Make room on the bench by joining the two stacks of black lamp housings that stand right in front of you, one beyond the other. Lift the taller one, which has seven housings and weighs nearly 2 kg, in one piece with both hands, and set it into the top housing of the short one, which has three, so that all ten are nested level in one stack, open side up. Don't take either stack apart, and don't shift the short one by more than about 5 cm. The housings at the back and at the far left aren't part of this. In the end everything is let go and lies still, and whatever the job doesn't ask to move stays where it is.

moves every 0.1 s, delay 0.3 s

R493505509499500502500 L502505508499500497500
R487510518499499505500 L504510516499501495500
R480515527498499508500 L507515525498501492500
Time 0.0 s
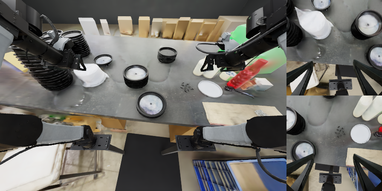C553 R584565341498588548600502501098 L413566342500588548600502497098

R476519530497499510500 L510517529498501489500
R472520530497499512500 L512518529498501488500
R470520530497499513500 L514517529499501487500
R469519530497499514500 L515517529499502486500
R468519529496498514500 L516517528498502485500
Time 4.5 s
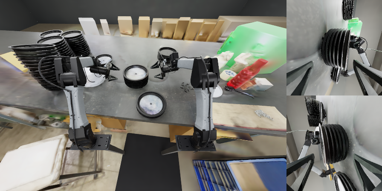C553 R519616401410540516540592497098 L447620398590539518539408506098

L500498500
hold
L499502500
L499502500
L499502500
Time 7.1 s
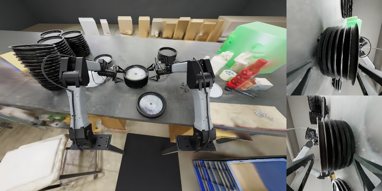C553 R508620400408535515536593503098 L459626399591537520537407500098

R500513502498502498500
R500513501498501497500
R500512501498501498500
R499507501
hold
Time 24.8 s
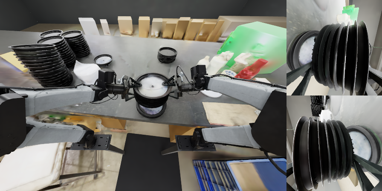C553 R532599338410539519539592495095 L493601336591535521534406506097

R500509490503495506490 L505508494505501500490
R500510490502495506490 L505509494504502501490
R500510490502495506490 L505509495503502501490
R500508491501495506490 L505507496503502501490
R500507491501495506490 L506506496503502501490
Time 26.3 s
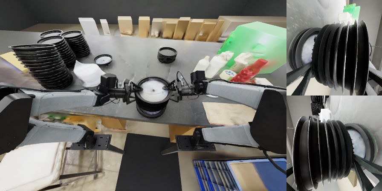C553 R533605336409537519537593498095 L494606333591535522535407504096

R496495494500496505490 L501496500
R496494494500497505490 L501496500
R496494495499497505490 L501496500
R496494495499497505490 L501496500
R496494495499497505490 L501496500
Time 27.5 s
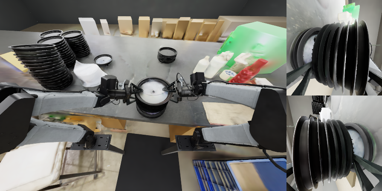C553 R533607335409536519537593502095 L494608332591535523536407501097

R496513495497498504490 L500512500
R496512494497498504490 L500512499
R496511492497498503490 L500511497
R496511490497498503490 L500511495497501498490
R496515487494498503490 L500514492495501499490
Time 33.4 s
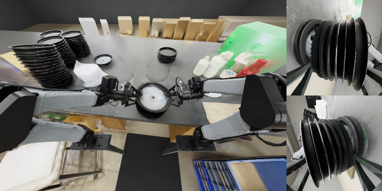C553 R536613331408537510537593498099 L493610327592537510538408495099

R513507509503504491500 L484513518499487508500
R511512505501504491500 L486513517499487508500
R508513502499503491500 L489513516500488507500
R506514501499502491500 L494513511500492506500
R505513500498502492500 L496518505497494507500
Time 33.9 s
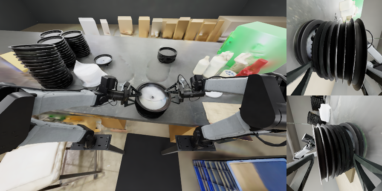C553 R537610335407535513535593503099 L491610328592538512539408497099

R504511500498502494500 L496520504496495506500
R503507499499501496500 L496519504496495506500
R502505499 L497518502496495506500
R501503498 L498516501496497505500
R501503498 L498513500496498503500
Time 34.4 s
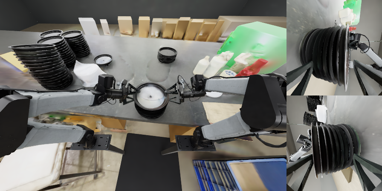C553 R538612335410541515542591502099 L489609332590538519540408495099

R500503498 L498509499497499502500
R500503498 L499504498
R500503498 L499503498
R500503498 L500502498
R500503498 L500502498
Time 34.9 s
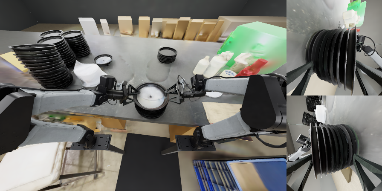C553 R539612335410542515542591503099 L489612333588543521544410499099

R500503499 L500502498
R500502499 L500501498
R500502499 L500502498
R500502499 L500501498
R500502499 L500501498
R500502499 L500501498
R500502499 L500501498
R500502499 L500501498
R500502499
R500502499
R500502499
hold
R502493499 L493490500
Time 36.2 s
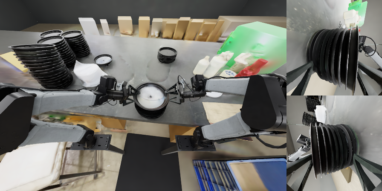C553 R539612335410542516542591502099 L489613333588544521545410500099

R505484500 L487480500
R515473504 L480465502504501498500
R526464512508500498500 L474455509508500497500
R526465518514499499500 L478458512511501496500
R520473519518497500500 L485463511513502496500
R514480516516497501500 L489472509512503496500
R511482514515497501500 L491476508510502497500
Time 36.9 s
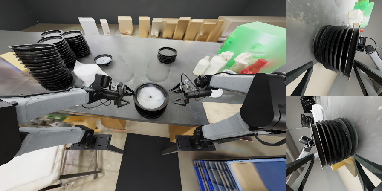C553 R544608331411544511543589487099 L481610329586548517547412511099

R510482514514498501500 L492476508510502497500
R509482514513498501500 L493476508510502498500
R509482515511499501500 L492476509510502498500
R509483515511499501500 L492476509510501498500
R507484515511500501500 L494477509511501498500
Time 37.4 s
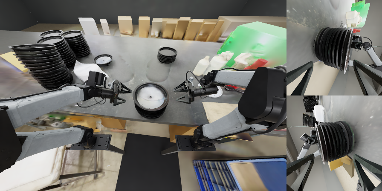C553 R550605332411544512544590493099 L476607329587546517546411509099

R505485514510500501500 L497479509510501498500
R503485513509500502500 L499480509509501498500
R502486513509500502500 L499481509508501498500
R502486514509501502500 L499482509508500498500
R502486514509501502500 L499482509508500498500
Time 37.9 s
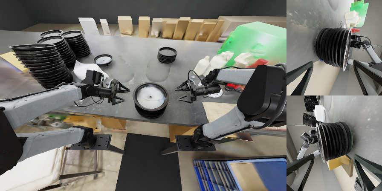C553 R552604332411544511544590495099 L474605329587546517545411507099

R501487511507501502500 L499486507507500499500
R500490508505501503500 L500490505505500499500
R499493505503501502500 L500495503
R499496503 L500498501
R499498501
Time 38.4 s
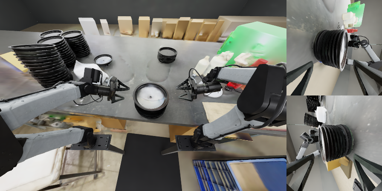C553 R552602335411544514544590500099 L474602331588544519544410502099

hold
hold
hold
hold
hold
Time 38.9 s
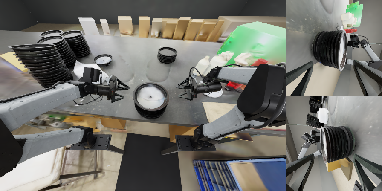C553 R552601335410542515542591501099 L474601332588543520544410500099

hold
hold
hold
hold
hold
hold
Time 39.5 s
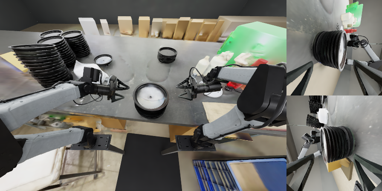C553 R552601336410542515542591501099 L474601332588543520544410500099

hold
hold
hold
hold
hold
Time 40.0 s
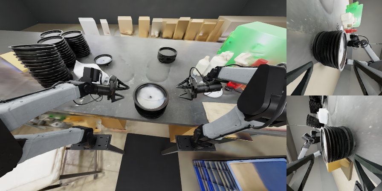C553 R552601336410542515542591501099 L474601332588543520544410500099

done
